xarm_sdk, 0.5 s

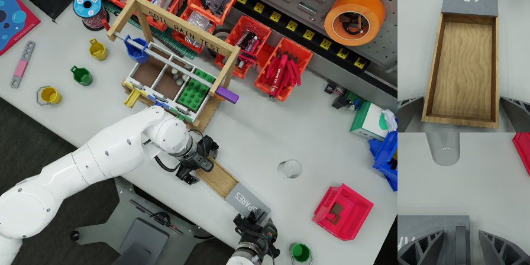R 489 -321 41, 62 -15 -77, -23 -97 -1, 36. L 542 -98 22, -8 -46 -88, -99 16 1, 80. Camera 488 -102 921, 16 8 -98, 47 -88 0
right.set_servo_cartesian([488.9, -321.0, 41.5, -179.6, -39.9, -13.8])
right.set_gripper_position(382)
left.set_servo_cartesian([541.5, -98.1, 22.2, 179.6, -27.9, -99.2])
left.set_gripper_position(842)

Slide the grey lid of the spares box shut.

right.set_servo_cartesian([490.2, -322.0, 39.3, -179.8, -40.4, -13.8])
right.set_gripper_position(0)
left.set_servo_cartesian([540.4, -99.8, 19.6, 179.6, -27.9, -99.2])
left.set_gripper_position(849)
